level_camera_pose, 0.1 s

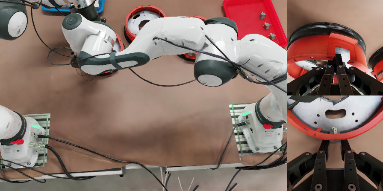R -236 1024 495, 0 100 0, 98 0 -21, 24. L -218 1038 670, 26 87 -43, 84 2 55, 0. Camera 1085, 0 94 34, 100 0 0
R441756374500600500598500479024 L446759418526587457584502555000

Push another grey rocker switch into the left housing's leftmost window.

R441756374500600500598500479000 L445767416526587458583501555000
